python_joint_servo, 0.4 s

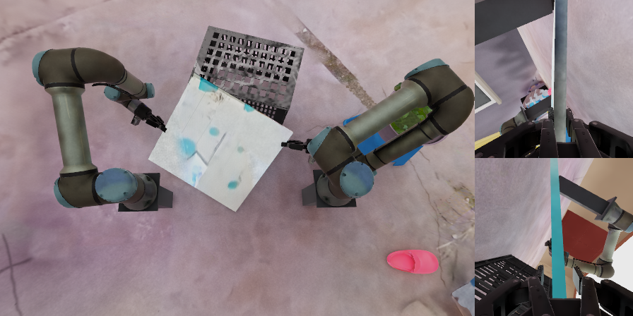R joints 31 -15 141 -133 -50 -115, 252 -239 237, 16 98 -8, -47 14 87, 46. L joints 95 -20 94 -91 -137 107, 365 379 186, -59 -78 -21, 50 -14 -86, 19. Camera -140 -5 1465, 25 0 -97, -2 -100 0
right.servo_j([0.534, -0.259, 2.467, -2.321, -0.880, -2.006])
right.gripper.move(0.046)
left.servo_j([1.656, -0.355, 1.635, -1.588, -2.383, 1.863])
left.gripper.move(0.019)

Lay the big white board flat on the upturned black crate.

right.servo_j([0.531, -0.274, 2.474, -2.321, -0.873, -2.017])
left.gripper.move(0.000)
